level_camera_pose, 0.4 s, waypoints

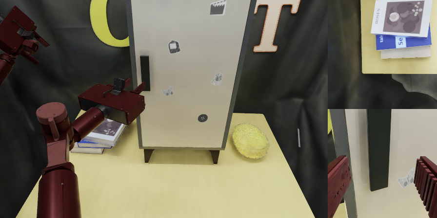R -92 357 631, 45 1 89, 89 0 -45, 48. L -491 349 874, 49 83 26, -11 36 -93, 92. Camera 850, 0 58 81, 100 0 0
R477589408545501589589500455048 L377587468549583526489536407092

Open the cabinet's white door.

R476590409544500590590500456048
